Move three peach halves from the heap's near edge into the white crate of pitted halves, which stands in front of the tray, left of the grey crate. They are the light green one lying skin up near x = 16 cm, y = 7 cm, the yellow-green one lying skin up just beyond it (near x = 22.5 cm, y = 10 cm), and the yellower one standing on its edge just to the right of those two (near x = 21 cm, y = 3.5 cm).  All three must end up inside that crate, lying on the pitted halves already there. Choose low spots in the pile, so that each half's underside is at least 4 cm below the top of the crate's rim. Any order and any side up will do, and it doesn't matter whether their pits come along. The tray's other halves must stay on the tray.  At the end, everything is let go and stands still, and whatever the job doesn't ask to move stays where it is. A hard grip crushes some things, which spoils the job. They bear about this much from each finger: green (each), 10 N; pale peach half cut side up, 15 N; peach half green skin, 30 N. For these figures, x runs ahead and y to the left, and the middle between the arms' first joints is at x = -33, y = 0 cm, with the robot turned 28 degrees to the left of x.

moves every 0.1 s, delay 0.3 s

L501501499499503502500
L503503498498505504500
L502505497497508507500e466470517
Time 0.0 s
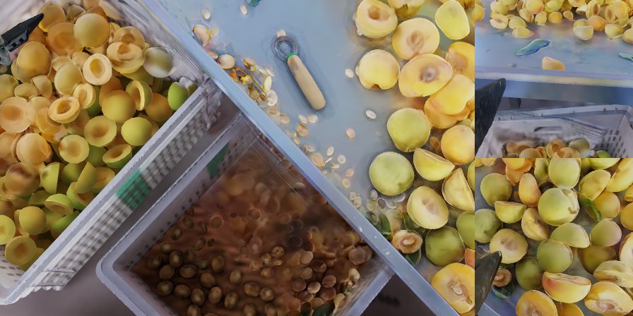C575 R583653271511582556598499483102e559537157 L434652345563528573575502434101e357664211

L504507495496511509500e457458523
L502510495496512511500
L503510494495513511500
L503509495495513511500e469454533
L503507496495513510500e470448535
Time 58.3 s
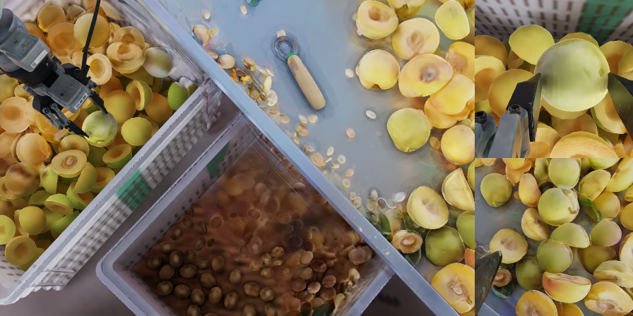C575 R583653271511582556598499483102e559537157 L440733325539588474445500417049e379588312

L501508502
L500509501
L501506501
L501506501
L501507502
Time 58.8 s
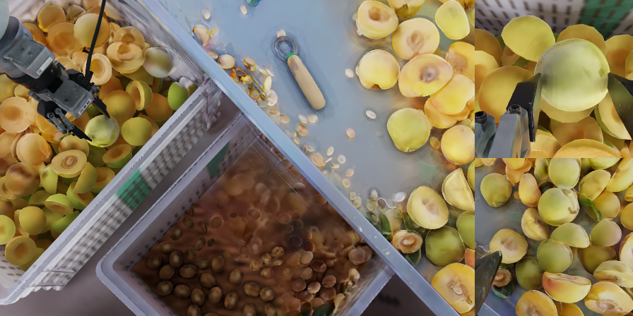C575 R583653271511582556598499483102e559537157 L440738325539588474445500417049e381592314

L500508501
L501505501
L501502501501500500525
L501501502501500500525
L501500501500500500518
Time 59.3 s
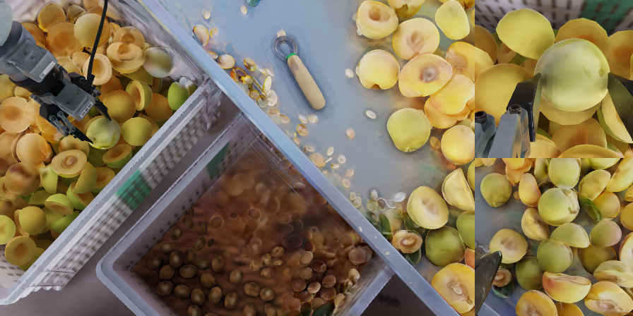C575 R583653271511582556598499483102e559537157 L440741324539588474445500417049e382594315

L501500501500500500505
hold
Le496503499
Le496503499
hold
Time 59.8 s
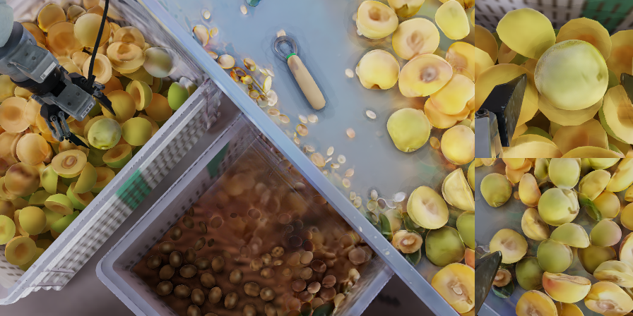C575 R583653271511582556598499483102e559537157 L440742325539588474445500417073e382594315

hold
hold
hold
hold
hold
hold
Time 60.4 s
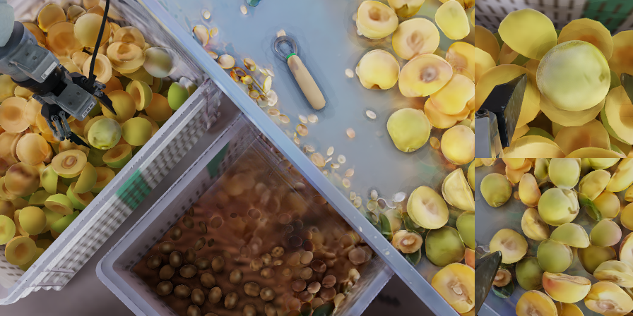C575 R583653271511582556598499483102e559537157 L441742325539588474445500417073e381594314

L500489500
L500479500
L503461500
L504450498
L513444497500497499500
L518444495500494499500
L525447492500491499500e474478476
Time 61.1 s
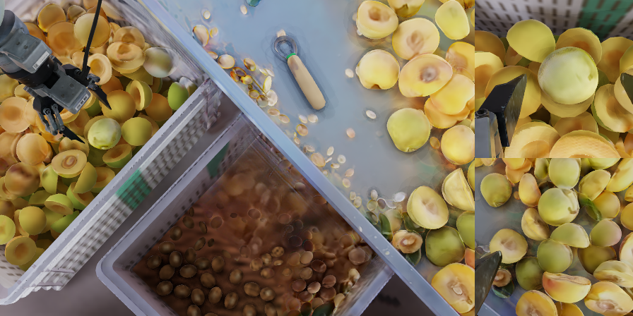C575 R583653271511582556598499483102e559537157 L440731325538589474445500417073e376588311

L530449490500489499500e475484477
L536449488500489498500
L537450489501489498500
L536451489501488499500
L536451488500488499500
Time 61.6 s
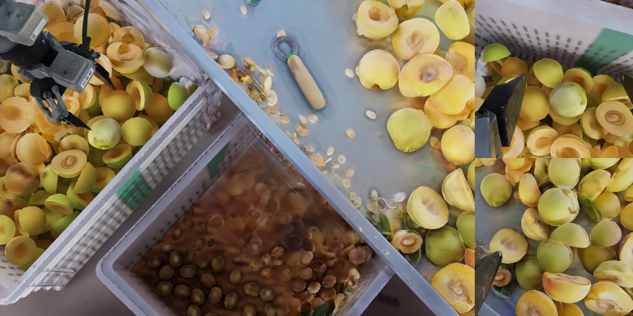C575 R583653271511582556598499483102e559537157 L450705323542589481460499409073e365575301

L538452489501489499500
L538454489501489499500
L542459488501489499500
L545464489501488500500
L542476490501490500500
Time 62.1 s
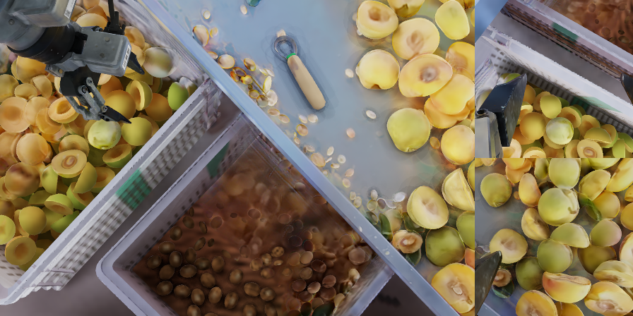C575 R583653271511582556598499483102e559537157 L468681319546589492484499401073e363567295

L537486491501492500500e539469507
L534491492500493501500e544465504
L519494497502496501500
L522497498501496500500
L530500495500493500500e542479503
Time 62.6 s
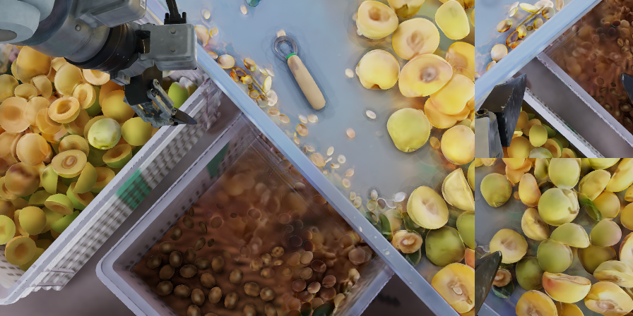C575 R583653271511582556598499483102e559537157 L489668314547588501505499400073e375557297

L537499495501493500500e551476502
L520500499501496501500
L523502499501496500500
L530504498500493500500e540492502
L537504495500494500500e547492501
